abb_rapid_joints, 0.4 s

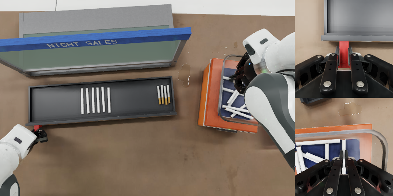R joints 4 12 5 -103 6 118 -70, 618 -278 170, 3 12 -99, 98 -21 0, 7. L joints 0 -14 -6 -163 2 169 -10, 449 401 44, 34 3 -94, 9 -100 0, 18. Camera 446 18 877, 15 -2 -99, 0 -100 2
T_ROB_R: MoveAbsJ [4.2,11.6,4.6,-103.1,6.2,117.9,-69.6], vmax, fine, tool0;
T_ROB_R: g_MoveTo 6.7;
T_ROB_L: MoveAbsJ [-0.1,-14.3,-5.9,-162.6,2.2,168.8,-10.3], vmax, fine, tool0;
T_ROB_L: g_MoveTo 17.5;

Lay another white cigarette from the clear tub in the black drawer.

T_ROB_R: MoveAbsJ [4.0,11.3,4.9,-103.4,6.3,117.9,-69.6], vmax, fine, tool0;
T_ROB_R: g_MoveTo 0.0;
T_ROB_L: g_MoveTo 0.0;
